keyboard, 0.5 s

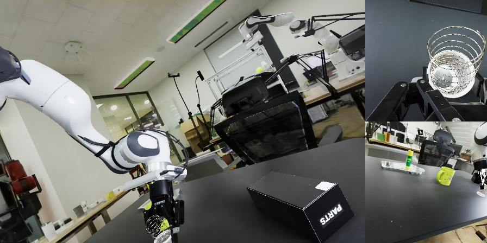R -179 255 508, -24 83 -51, -90 0 43, 55. Camera 309, 2 -4 100, 89 45 0

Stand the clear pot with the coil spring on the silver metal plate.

> a5 r86 w74 e9 x40
